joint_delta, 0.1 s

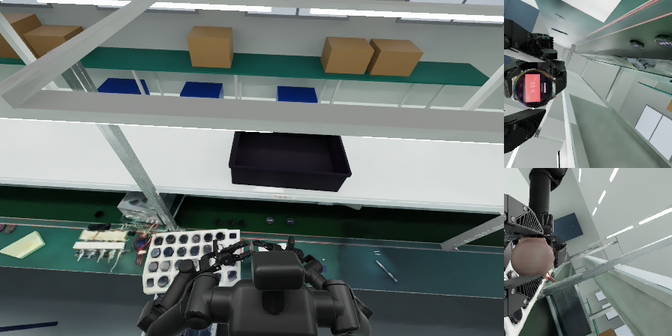R joints 4 -33 36 -105 -45 -3 51, 288 66 197, 8 98 19, 93 -1 -38, 56. L joints 21 43 -8 -103 138 58 -6, 288 80 191, 39 -92 8, 35 23 91, 66. Camera -75 75 1310, 63 1 -78, 5 -100 2

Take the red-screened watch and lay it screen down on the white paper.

R503496498501499496503487 L502502503503500504497507
